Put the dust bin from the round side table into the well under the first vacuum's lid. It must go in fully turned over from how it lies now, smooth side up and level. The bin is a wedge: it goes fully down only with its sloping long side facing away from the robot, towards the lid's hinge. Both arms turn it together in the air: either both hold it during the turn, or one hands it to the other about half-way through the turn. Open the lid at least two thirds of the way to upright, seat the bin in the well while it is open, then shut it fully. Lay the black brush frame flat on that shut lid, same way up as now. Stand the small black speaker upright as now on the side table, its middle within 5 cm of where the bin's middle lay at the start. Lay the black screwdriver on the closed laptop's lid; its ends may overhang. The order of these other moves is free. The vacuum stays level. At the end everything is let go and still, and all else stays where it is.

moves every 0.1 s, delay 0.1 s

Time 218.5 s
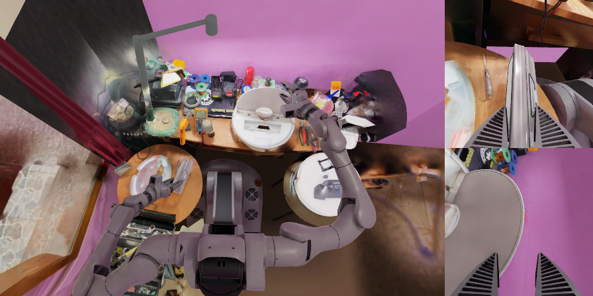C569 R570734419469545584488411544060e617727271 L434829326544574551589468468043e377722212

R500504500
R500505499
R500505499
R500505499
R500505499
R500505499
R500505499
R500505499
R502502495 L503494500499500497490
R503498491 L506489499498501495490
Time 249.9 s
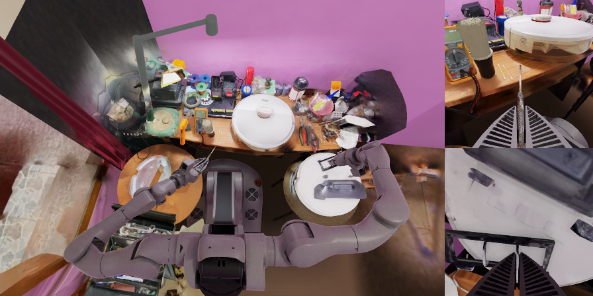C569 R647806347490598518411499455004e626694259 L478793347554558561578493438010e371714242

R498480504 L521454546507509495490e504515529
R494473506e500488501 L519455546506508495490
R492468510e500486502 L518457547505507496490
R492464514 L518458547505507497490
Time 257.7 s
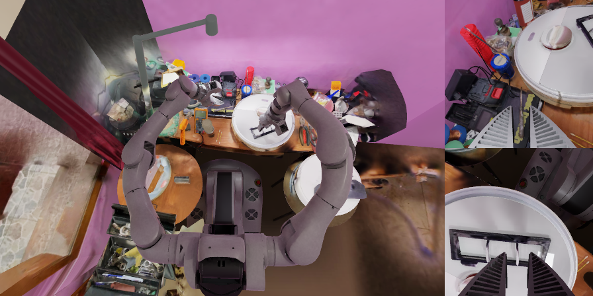C569 R550771383488599511412495453033e589664308 L497765420547582533528521406024e417691320

R500455502
R500466502e489477495
R500477502e489480495
R498486504
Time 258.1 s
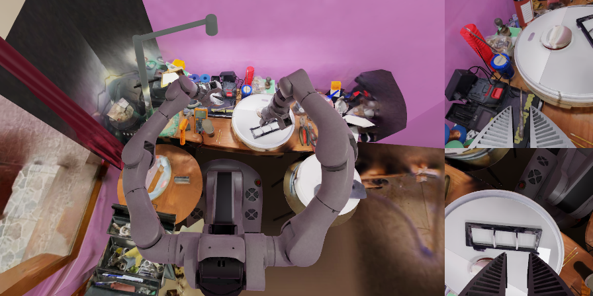C569 R551758383489599511412495453033e586657306 L497765420547582533528521406024e417691320

R499493503
R501498501
hold
hold
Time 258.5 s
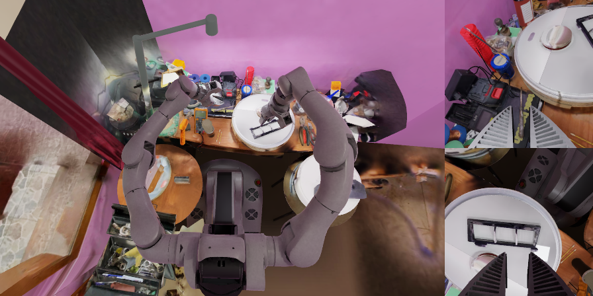C569 R550755384489599512412495452033e585655306 L497765420547582533528521406024e417691320

hold
hold
hold
hold
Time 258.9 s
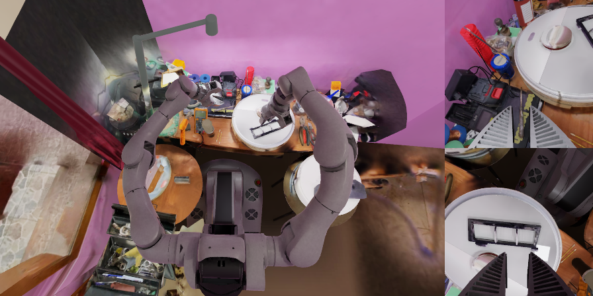C569 R550755384489599512412496452033e585655306 L497765420547582533528521406024e417691320

hold
hold
hold
hold
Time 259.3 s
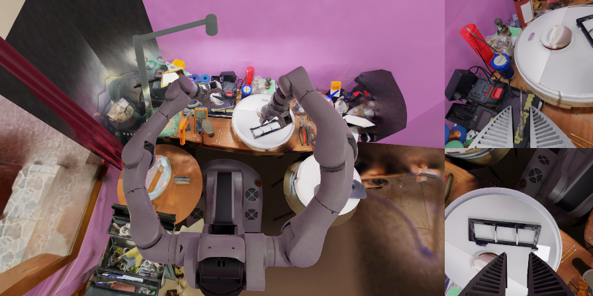C569 R550755384489599512412496452033e585655306 L497765420547582533528521406024e417691320

hold
hold
hold
hold
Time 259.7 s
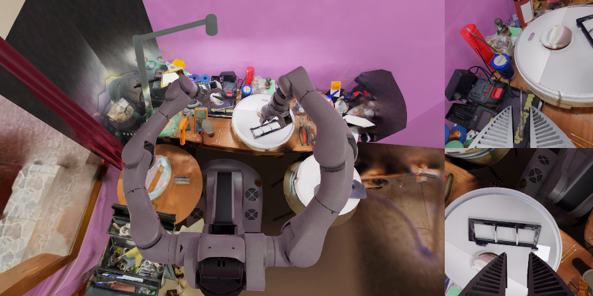C569 R550755384489599512412496452033e585655306 L497765420547582533528521406024e417691320

done
